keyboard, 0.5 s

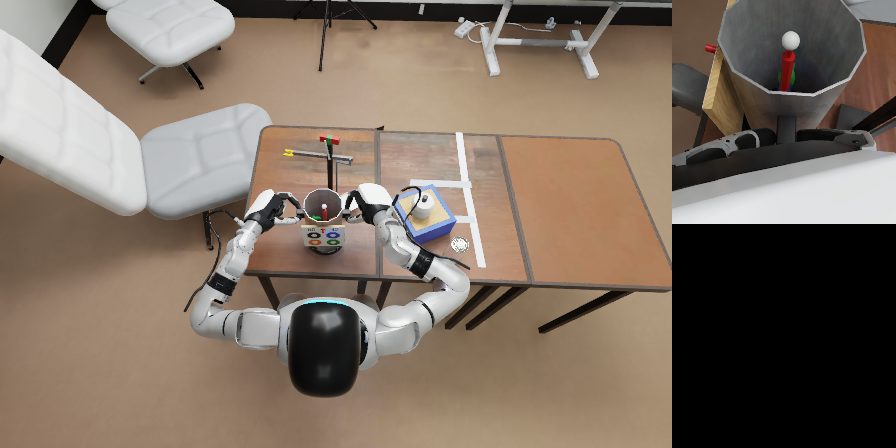R 36 920 547, -67 74 2, -5 -7 100, 16, tips -19 121 166, -20 148 171, -20 111 95, -39 113 88, -57 125 83. L -104 918 548, 86 50 8, -6 -6 100, 17, tips 5 121 167, 5 149 170, 13 112 98, 34 115 95, 53 125 92. Camera 1067, 0 87 49, 100 0 0

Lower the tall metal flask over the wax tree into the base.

R> a1 x16 L> x17
